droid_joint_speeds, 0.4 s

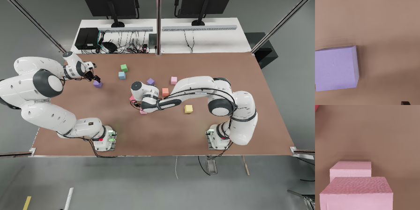R joints 55 39 21 -84 -14 120 77, 213 151 132, -4 0 -100, 3 -100 0, 54. L joints 9 5 4 -136 -2 144 27, 497 651 127, 2 0 -100, -22 -98 -1, 86. Camera -110 30 1031, 36 0 -93, -1 -100 0

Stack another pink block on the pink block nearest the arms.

[0.04, 0.10, -0.02, 0.07, -0.03, 0.02, 0.03, 0.83, 0.03, 0.09, 0.02, 0.11, -0.02, -0.02, -0.04, 0.00]
